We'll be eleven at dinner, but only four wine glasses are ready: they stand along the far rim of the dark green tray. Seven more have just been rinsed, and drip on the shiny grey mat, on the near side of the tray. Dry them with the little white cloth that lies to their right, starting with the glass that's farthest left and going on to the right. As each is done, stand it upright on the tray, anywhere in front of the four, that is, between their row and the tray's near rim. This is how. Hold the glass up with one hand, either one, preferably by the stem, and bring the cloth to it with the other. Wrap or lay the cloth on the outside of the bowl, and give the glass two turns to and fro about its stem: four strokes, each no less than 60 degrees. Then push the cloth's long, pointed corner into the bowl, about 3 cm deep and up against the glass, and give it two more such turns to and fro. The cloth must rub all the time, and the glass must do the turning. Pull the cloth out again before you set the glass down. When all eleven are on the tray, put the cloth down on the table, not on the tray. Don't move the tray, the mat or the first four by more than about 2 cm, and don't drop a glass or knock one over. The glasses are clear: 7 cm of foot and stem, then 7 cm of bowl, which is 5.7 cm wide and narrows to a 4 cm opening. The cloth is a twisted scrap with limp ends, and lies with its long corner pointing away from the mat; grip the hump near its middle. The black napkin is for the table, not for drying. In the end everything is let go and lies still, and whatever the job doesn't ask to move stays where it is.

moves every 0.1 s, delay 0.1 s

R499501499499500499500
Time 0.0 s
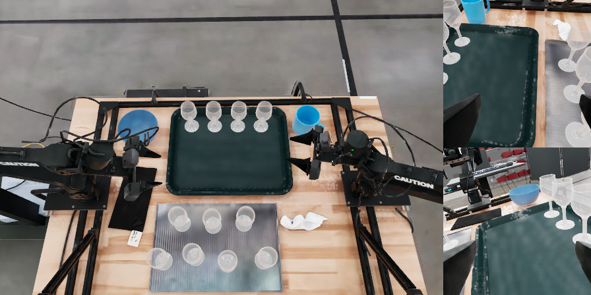C565 R551718355404518520523523594080 L455707334585552510510502401080

R496503496497498497500
R493506491495496493500
R490510486493494489500
R488514481491493485500
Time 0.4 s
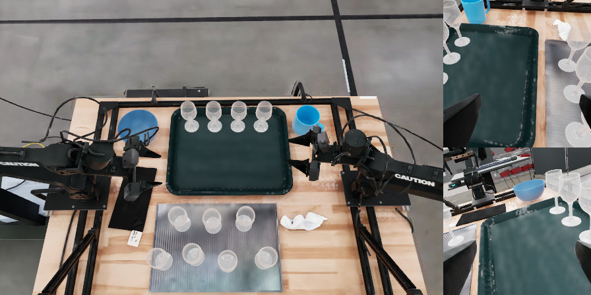C565 R550718353404521516521524595080 L455707334585552510510502401080

R487516476490492482500
R488519470490491479500
R491522465491490476500
R495522462493489474500
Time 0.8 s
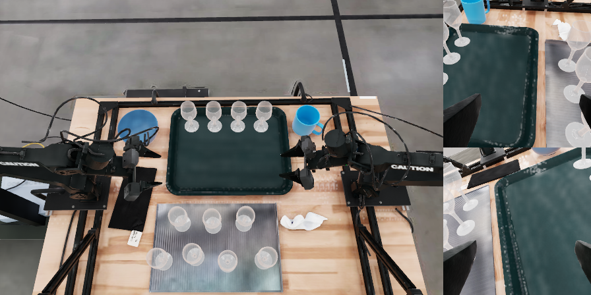C565 R545726341414550499517532593080 L455707334585552510510502401080

R500522459496488472500
R505521459498488471500
R510520459501488471500
R514518461504487471500
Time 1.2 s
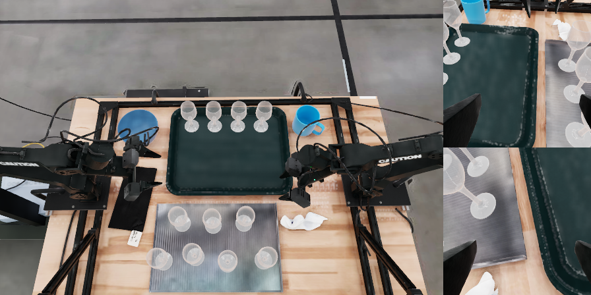C565 R546735325441579483514530594080 L455707334585552510510502401080

R518515464506487473500
R520511469508488475500
R521508473509488477500
R519506478510489480500
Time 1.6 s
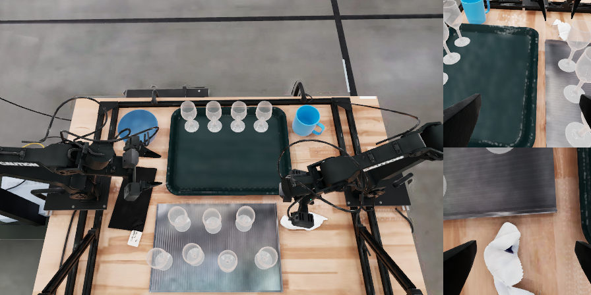C565 R553740311477596485505517598080 L455707334585552510510502401080

R517504482510490484500
R514502486509492488500
R511501491507494491500
R507500495504497495500
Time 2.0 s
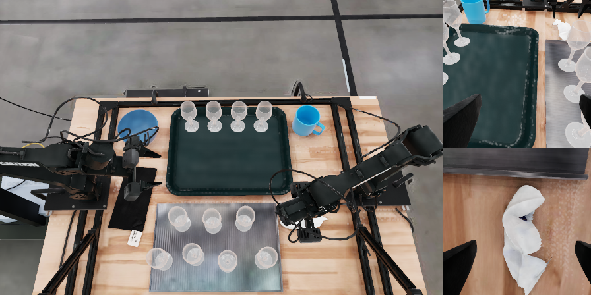C565 R560742304499600496494504600080 L455707334585552510510502401080

R502500498
hold
hold
hold
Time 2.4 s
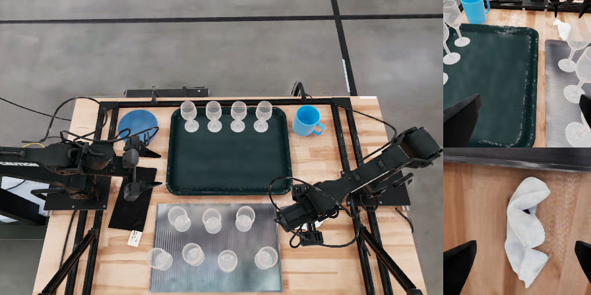C565 R561742304502600499492501600080 L455707334585552510510502401080

hold
R500506500
R500512499
R500514499
R500513499
R500512499
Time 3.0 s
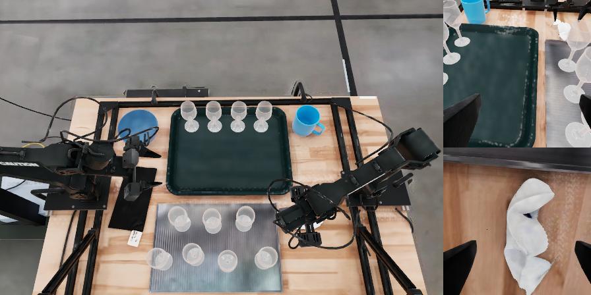C565 R561746303502600499492501600080 L455707334585552510510502401080

R500509500
R500507500500500500495
R500508500500500500495
R500508500500500500493
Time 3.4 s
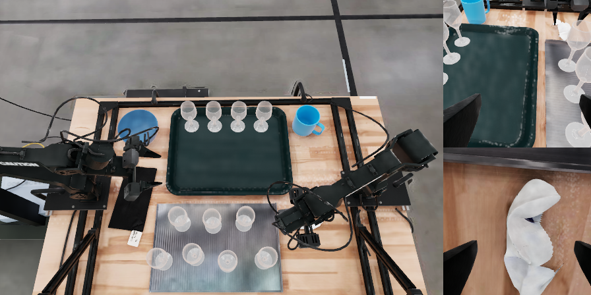C565 R561750303502600499493501600077 L455707334585552510510502401080

R500507500500500500493
R501507501500500499493
R500506500500500500493
R500505500500500500493
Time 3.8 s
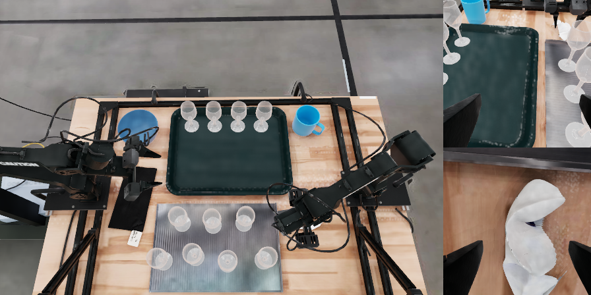C565 R561752303502600499493501600069 L455707334585552510510502401080

R500504500500500500495
R501505500
R501505500
R500505500
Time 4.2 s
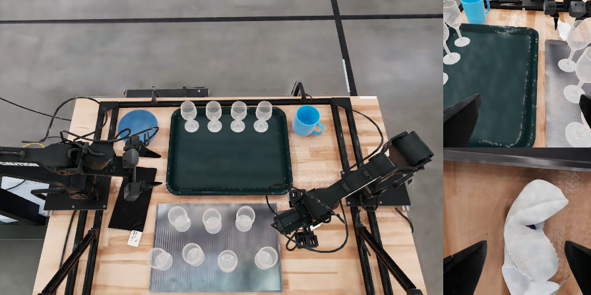C565 R561754303502600499493501600063 L455707334585552510510502401080

R500505501
R500505501
R501505501
R501505500
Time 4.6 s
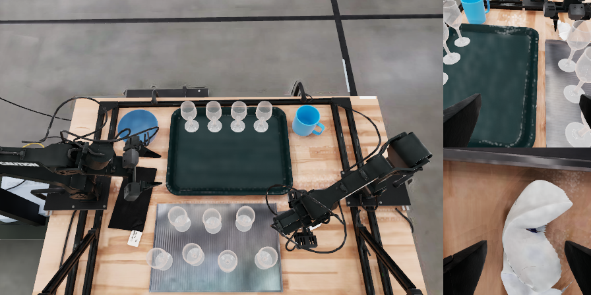C565 R561756303502600499493501600063 L455707334585552510510502401080

R501506500
R501505500
R500502500500501500495
R500500500500500500495
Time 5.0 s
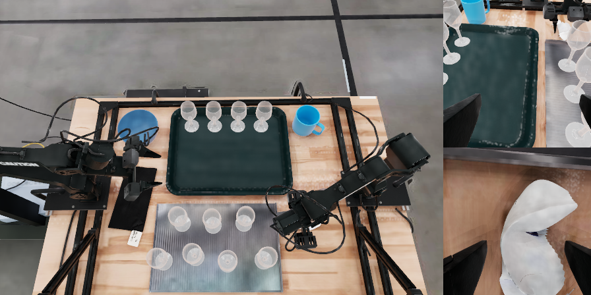C565 R561758303502600499493501600062 L455707334585552510510502401080

R500500500500500500493
R500500500500500500493
R500500500500500500493
R500500500500500500493
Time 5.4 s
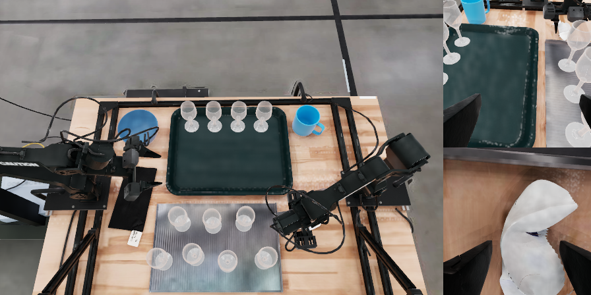C565 R561758303502600499493501600054 L455707334585552510510502401080

R500500500500500500493
R500500500500500500493
R500500500500500500493
R500500500500500500493
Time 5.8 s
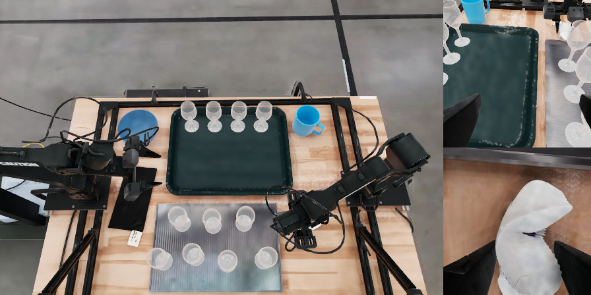C565 R561758303502600499493501600045 L455707334585552510510502401080

R500500500500500500493
R500500500500500500493
R500500500500500500493
R500500500500500500495
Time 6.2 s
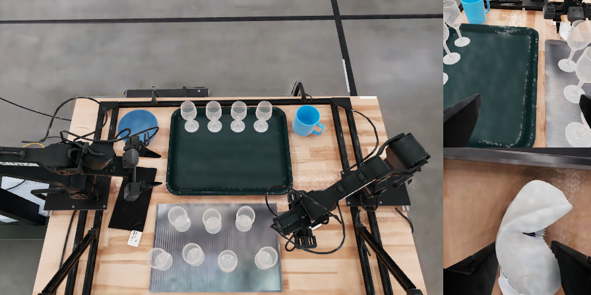C565 R561758303502600499493501600040 L455707334585552510510502401080

R500500500500500500495
R500500500500500500506
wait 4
R500496500
R500492500
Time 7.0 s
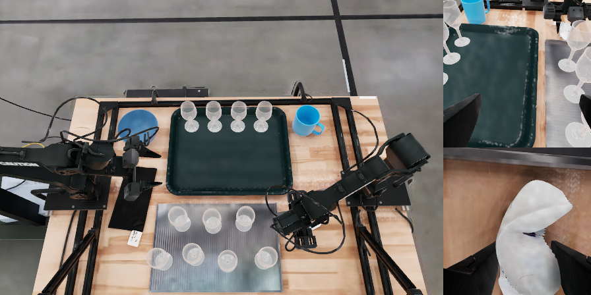C565 R561758303502600499493501600040 L455707334585552510510502401080

R497486501499500508500
R496482501499500516500
R491470503499500520500
R488461505499500520500
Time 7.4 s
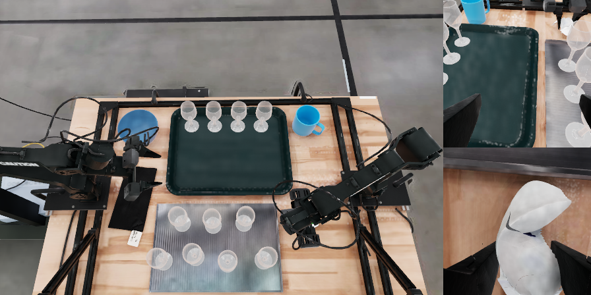C565 R560752303488599497492502600040 L455707334585552510510502401080

R484456507498500520500
R483458508499500520500
R480458508499500520500
R479458509499500520500
